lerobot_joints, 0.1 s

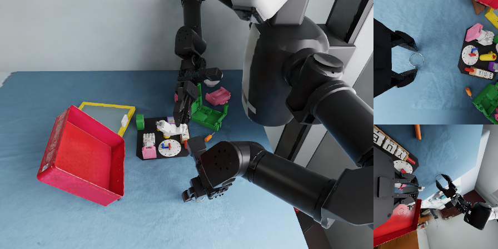R joints -117 -38 138 -134 -24 6 -13, 333 94 151, 20 86 -47, 52 31 79, 18. L joints 79 81 60 -143 36 51 -34, 272 290 8, 12 -32 -94, -94 -34 0, 61. Camera 315 703 724, -1 -73 -68, -100 1 0
{"right_j1.pos": -117.4, "right_j2.pos": -38.4, "right_j3.pos": 137.7, "right_j4.pos": -133.8, "right_j5.pos": -23.7, "right_j6.pos": 5.7, "right_j7.pos": -12.7, "right_grip.pos": 19, "left_j1.pos": 79.3, "left_j2.pos": 81.3, "left_j3.pos": 59.6, "left_j4.pos": -143.0, "left_j5.pos": 36.4, "left_j6.pos": 50.9, "left_j7.pos": -34.4, "left_grip.pos": 66}

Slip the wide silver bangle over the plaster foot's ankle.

{"right_j1.pos": -117.4, "right_j2.pos": -38.4, "right_j3.pos": 137.7, "right_j4.pos": -133.8, "right_j5.pos": -23.7, "right_j6.pos": 5.7, "right_j7.pos": -12.7, "right_grip.pos": 0, "left_j1.pos": 79.2, "left_j2.pos": 81.4, "left_j3.pos": 59.7, "left_j4.pos": -143.1, "left_j5.pos": 36.6, "left_j6.pos": 51.3, "left_j7.pos": -34.4, "left_grip.pos": 43}
